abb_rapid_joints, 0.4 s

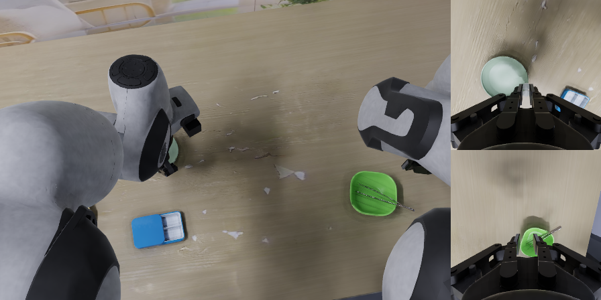R joints -36 -9 4 -156 1 147 12, 338 -433 133, 0 0 -100, -100 -1 0, 24. L joints -32 15 8 -138 -4 152 3, 453 25 59, -1 1 -100, -93 -37 1, 12. Camera 48 -25 983, 40 -8 -91, -21 -98 0
T_ROB_R: MoveAbsJ [-36.4,-9.3,4.4,-155.9,1.2,146.6,11.7], vmax, fine, tool0;
T_ROB_R: g_MoveTo 24.1;
T_ROB_L: MoveAbsJ [-32.4,15.5,8.3,-137.7,-4.1,152.2,2.7], vmax, fine, tool0;
T_ROB_L: g_MoveTo 11.7;

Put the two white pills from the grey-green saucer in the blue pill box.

T_ROB_R: g_MoveTo 24.0;
T_ROB_L: MoveAbsJ [-33.0,6.2,5.3,-150.5,-1.0,156.6,12.8], vmax, fine, tool0;
T_ROB_L: g_MoveTo 8.6;
